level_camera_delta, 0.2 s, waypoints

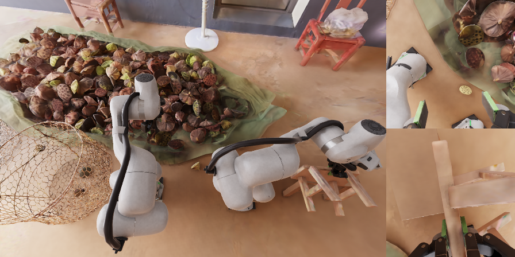R 665 825 202, 21 96 -19, -12 -16 -98, 22. L -197 850 443, -6 99 -11, 51 12 85, 88. Camera 1257, 1 89 46, 100 -2 0

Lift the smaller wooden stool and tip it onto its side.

R541522439495519501478 L560543485502513499499
